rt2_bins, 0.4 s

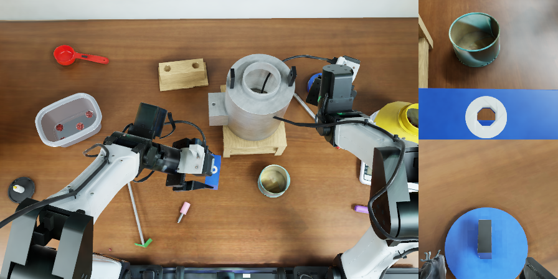R 480 -268 93, 74 -26 -62, -35 -94 -2, 37. L 236 41 124, -7 -82 -57, -99 11 -4, 68. Camera 30 33 898, 35 1 -94, 1 -100 -1

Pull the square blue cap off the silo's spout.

0 128 128 128 128 128 128 154 117 109 100 126 129 119 182
